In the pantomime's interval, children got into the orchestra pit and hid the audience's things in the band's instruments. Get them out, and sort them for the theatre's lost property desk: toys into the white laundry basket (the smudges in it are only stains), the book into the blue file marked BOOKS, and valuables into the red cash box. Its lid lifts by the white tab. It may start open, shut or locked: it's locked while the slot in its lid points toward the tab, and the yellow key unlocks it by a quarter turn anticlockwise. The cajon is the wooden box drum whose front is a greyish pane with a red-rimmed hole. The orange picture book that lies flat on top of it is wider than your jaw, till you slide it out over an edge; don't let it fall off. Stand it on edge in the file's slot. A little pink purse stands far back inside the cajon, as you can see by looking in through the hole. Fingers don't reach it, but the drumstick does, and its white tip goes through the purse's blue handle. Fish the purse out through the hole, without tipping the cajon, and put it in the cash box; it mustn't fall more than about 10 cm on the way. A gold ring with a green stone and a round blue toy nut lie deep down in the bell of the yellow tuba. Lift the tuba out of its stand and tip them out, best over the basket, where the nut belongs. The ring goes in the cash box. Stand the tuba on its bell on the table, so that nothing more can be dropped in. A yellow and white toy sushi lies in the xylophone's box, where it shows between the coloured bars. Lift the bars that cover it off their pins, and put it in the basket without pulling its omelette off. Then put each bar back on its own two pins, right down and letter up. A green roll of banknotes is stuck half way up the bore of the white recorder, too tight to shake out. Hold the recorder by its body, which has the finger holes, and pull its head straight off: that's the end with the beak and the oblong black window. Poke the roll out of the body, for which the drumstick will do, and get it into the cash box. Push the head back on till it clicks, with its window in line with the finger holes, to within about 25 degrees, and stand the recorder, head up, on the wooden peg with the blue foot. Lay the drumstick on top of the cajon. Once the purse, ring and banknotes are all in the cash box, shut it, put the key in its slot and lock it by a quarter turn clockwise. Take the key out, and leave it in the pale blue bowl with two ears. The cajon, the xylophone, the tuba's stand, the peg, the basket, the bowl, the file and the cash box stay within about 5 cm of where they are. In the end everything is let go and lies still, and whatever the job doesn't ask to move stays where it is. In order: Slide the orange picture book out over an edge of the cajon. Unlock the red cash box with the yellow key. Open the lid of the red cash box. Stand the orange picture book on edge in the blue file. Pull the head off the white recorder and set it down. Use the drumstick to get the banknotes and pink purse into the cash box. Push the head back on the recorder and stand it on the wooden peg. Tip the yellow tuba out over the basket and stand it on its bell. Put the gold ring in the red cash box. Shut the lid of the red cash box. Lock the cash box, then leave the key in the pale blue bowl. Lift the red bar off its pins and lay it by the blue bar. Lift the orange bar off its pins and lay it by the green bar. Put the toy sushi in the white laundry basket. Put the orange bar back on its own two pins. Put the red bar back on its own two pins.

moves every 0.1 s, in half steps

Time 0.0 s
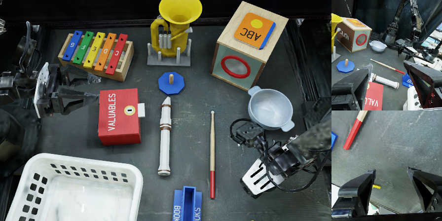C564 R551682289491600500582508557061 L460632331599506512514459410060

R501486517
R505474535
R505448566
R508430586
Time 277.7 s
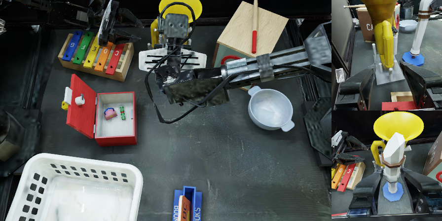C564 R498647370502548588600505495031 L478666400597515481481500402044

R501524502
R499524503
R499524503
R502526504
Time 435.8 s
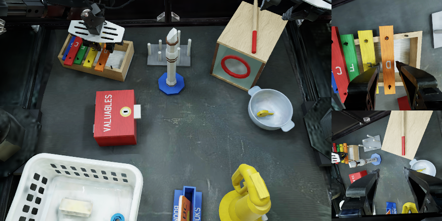C564 R550611361476588542592534482045 L449676391506597525597500477029

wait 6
L505484506503500497500
L511470510504500494500
L509462511506500493500
L509458509504500494500
L481460506502500499500
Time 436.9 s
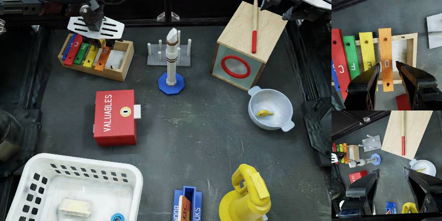C564 R550611361476588542592534482045 L450673391507596526597499477029

L454460505499500503500
L431470513498498501505
L416486518498496501505
L425496518
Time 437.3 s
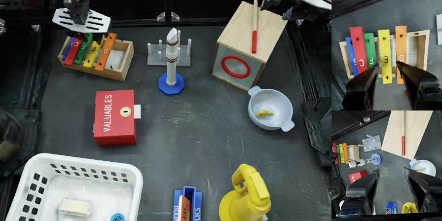C564 R550611361476588542592534482045 L439668393506597525597500477033

L436498513500498500505
L447498513501498497505
L452498510
L458498510
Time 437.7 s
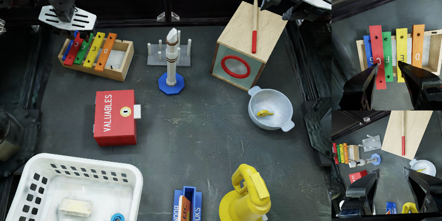C564 R550611361476588542592534482045 L431668395506597525597500477038

L466500507
L472498506
L482498504
L490506502
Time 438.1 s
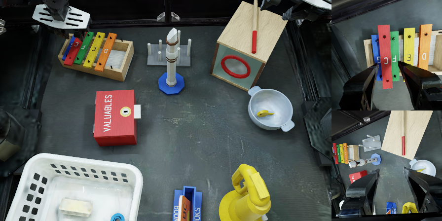C564 R550611361476588542592534482045 L427668396506596526597500477038

L494512501
L492516501
L494520501
L492518501
